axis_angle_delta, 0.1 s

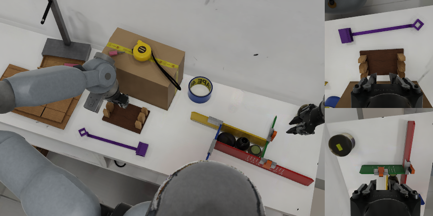R 522 -193 166, 3 33 -94, -100 7 0, 29. L 439 356 107, 21 -6 -98, 10 99 -4, 32. Camera -80 18 1300, 42 15 -90, 34 -94 0

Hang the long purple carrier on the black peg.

right position: 0.0 0.0 0.0; gripper: 3.0
left position: -0.7 -0.3 -1.2; rotation: -0.02 -0.16 -0.99 9.5; gripper: 3.2
